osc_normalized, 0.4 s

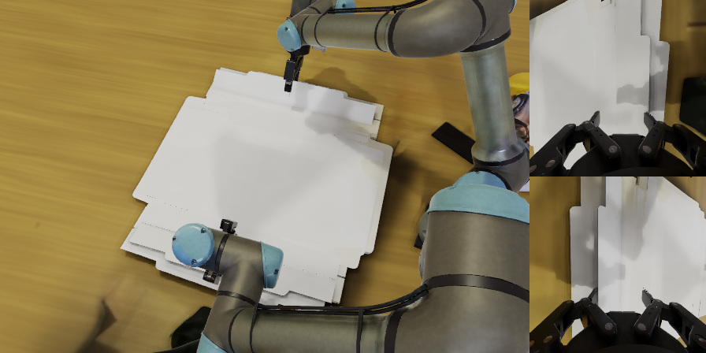R 576 -499 70, -6 41 -91, -13 90 42, 88. L 491 86 79, 4 -34 -94, -12 93 -34, 87. Camera 236 407 1070, 23 -48 -85, -90 -43 0

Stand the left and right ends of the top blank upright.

[-0.009, 0.059, 0.065, 0.000, 0.000, 0.000, -1.00, 0.000, 0.000, 0.000, 0.000, 0.000, 0.000, -1.00]
